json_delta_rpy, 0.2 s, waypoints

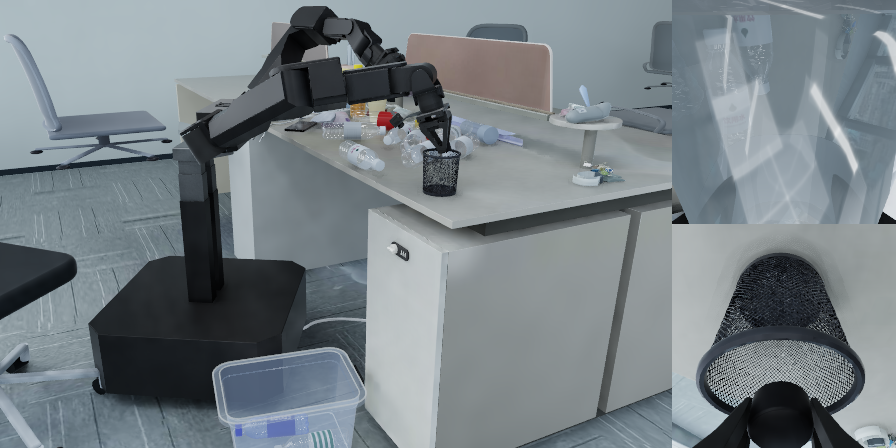R 627 -364 862, 32 -5 -94, 20 98 2, 32. L 522 10 962, 68 -36 -64, 54 -34 77, 54. Camera 528 -1825 1189, -10 93 -34, 99 11 0

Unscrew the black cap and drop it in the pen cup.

{"right": {"position": {"x": 6.9, "y": -0.5, "z": -29.8}, "rotation": {"roll": -0.1, "pitch": 3.1, "yaw": -1.6}, "grip": 0.21}, "left": {"position": {"x": -0.2, "y": -0.5, "z": 0.0}, "rotation": {"roll": 0.0, "pitch": 0.1, "yaw": -0.1}, "grip": 0.44}}
